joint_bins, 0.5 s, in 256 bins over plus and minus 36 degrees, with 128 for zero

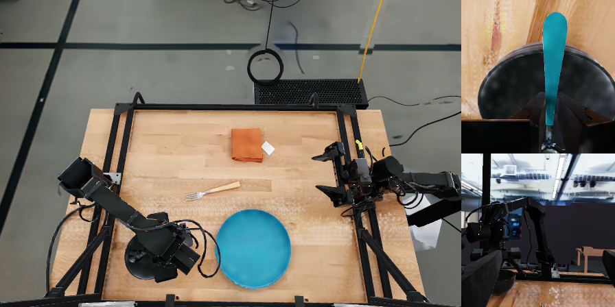R joints 0 1 0 20 -3 -1, -6 -232 269, -4 94 33, 100 3 3, 80. L joints -35 108 86 -78 9 -49, -203 227 115, -3 23 -97, -97 -25 -3, 8. Camera -289 10 1029, 41 1 -91, 1 -100 0

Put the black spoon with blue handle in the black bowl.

128 128 128 128 128 128 255 118 113 106 151 111 115 0
